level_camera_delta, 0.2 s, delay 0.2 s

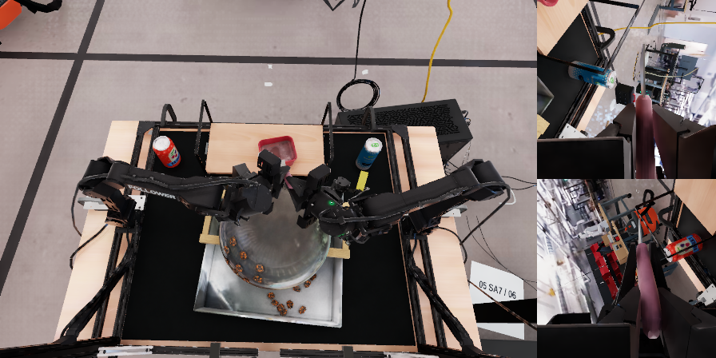R 49 723 314, -66 23 71, -9 92 -38, 11. L 36 735 349, 65 35 68, 11 -92 36, 10. Camera 1026, -1 91 41, 100 1 0

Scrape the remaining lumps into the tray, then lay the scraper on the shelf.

R500499500500500500539 L500500500500500500490
